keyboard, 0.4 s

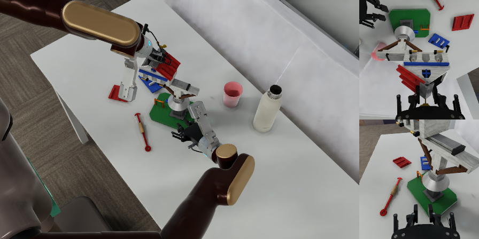R 14 1118 608, -49 48 73, 84 2 55, 22. L -70 920 726, 21 87 45, -92 2 40, 26. Camera 1218, 0 87 49, 100 0 0

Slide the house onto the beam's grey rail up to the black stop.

L> d5 f2 s4 x26
